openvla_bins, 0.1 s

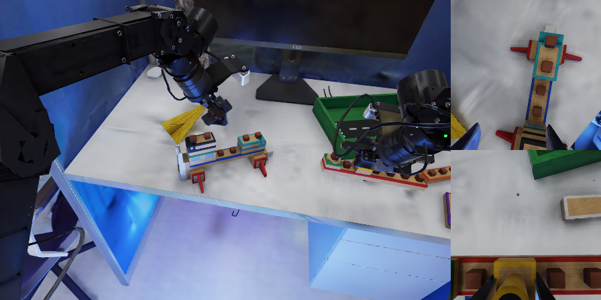R 287 31 578, -9 32 94, 98 18 3, 31. L -18 -78 621, 37 45 81, 46 67 -58, 53. Camera 536, 3 -71 -71

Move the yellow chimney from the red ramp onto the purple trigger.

124 126 125 121 118 136 0 137 126 131 133 134 116 156
